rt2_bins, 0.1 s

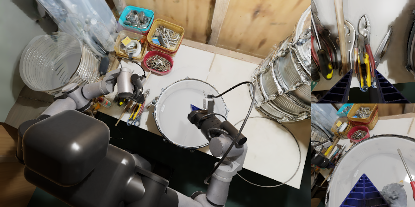R 370 -244 216, 54 63 -56, 47 -77 -43, 0. L 328 60 71, 0 0 -100, -13 -99 0, 47. Camera 155 -273 1078, 19 22 -96, 37 -92 -14

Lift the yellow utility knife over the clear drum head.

0 128 128 128 128 128 128 255 128 128 126 128 128 129 150
